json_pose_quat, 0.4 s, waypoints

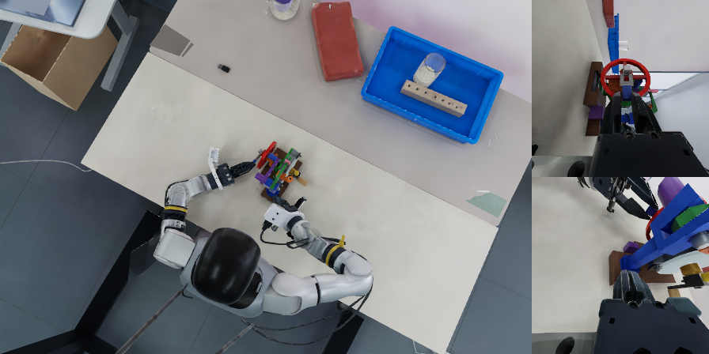R 235 -21 35, 45 71 -54, 87 -22 43, 0. L 293 84 73, 73 -68 1, -1 0 100, 13. Camera 49 -72 1468, 16 7 -98, 40 -91 0
{"right": {"position": [0.235, -0.021, 0.035], "rotation": [0.111, -0.626, -0.616, -0.466], "gripper": 0.000}, "left": {"position": [0.293, 0.084, 0.073], "rotation": [0.651, 0.646, 0.280, 0.285], "gripper": 0.013}}

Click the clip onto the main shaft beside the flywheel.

{"right": {"position": [0.229, -0.024, 0.027], "rotation": [0.109, -0.631, -0.621, -0.451]}, "left": {"position": [0.297, 0.081, 0.073], "rotation": [0.646, 0.640, 0.292, 0.296], "gripper": 0.000}}
